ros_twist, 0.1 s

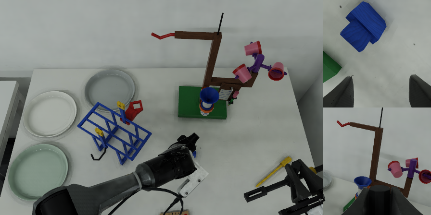R 167 -264 347, 94 33 -2, 33 -94 13, 16. L 296 -42 115, 45 -3 -89, -62 71 -34, 46. Camera -12 5 912, 50 0 -87, 0 -100 0

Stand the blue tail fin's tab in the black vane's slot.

right_twist: {linear: {x: 0.000, y: 0.000, z: 0.000}, angular: {x: 0.00, y: 0.00, z: 0.00}}
right_gripper: {position: 0.001}
left_twist: {linear: {x: 0.040, y: 0.015, z: -0.036}, angular: {x: -0.38, y: 0.44, z: 0.36}}
left_gripper: {position: 0.046}
